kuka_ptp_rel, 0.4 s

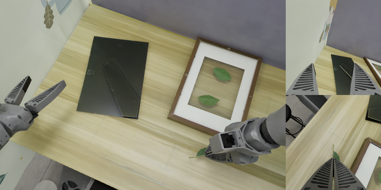R joints 58 -69 -154 -110 20 9 61, 365 -255 69, -17 26 -95, 84 54 0, 0. L joints 141 -17 -10 -166 -18 32 -10, 352 261 156, 92 0 -39, 13 -94 32, 119. Camera 190 -117 831, 33 14 -93, 40 -92 0

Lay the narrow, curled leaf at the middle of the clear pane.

R: PTP_REL {A1 -0.39, A2 0.97, A3 0.75, A4 1.13, A5 1.83, A6 -0.95, A7 -0.08}
